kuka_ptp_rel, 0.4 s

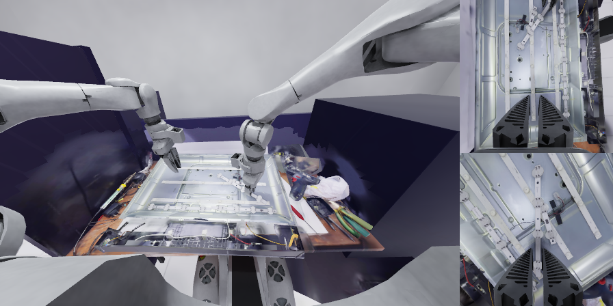R joints 38 -18 -131 -109 141 -45 -33, 202 -57 95, 22 -3 -97, 77 -61 20, 24. L joints -30 65 114 -103 -16 29 -78, 278 299 196, 9 -9 -99, -99 10 -10, 24. Base. Camera -236 26 565, 87 2 -50, -1 -100 -5

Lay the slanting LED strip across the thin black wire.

R: PTP_REL {A1 -1.57, A2 0.47, A3 -0.40, A4 0.62, A5 -1.03, A6 0.91, A7 0.00}
R: GRIP(23.0)
L: GRIP(23.2)
